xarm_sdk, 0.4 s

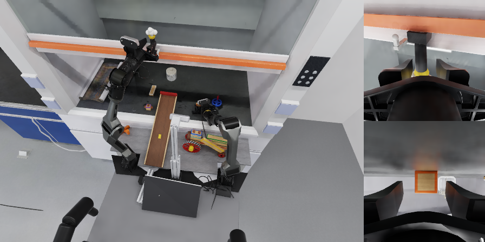R 451 -73 28, 81 43 -41, -47 88 -1, 58. L 287 173 593, 95 -28 10, 28 96 -1, 42. Camera -461 -101 1108, 57 10 -82, 17 -98 1
right.set_servo_cartesian([451.1, -73.4, 28.0, -179.3, 66.1, -151.1])
right.set_gripper_position(575)
left.set_servo_cartesian([287.3, 173.3, 592.8, -6.3, 84.0, -22.7])
left.set_gripper_position(416)

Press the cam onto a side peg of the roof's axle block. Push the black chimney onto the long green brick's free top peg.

right.set_servo_cartesian([458.9, -68.0, 19.7, -179.6, 65.8, -150.9])
right.set_gripper_position(565)
left.set_servo_cartesian([300.7, 166.3, 593.6, -2.5, 84.1, -19.4])
left.set_gripper_position(406)
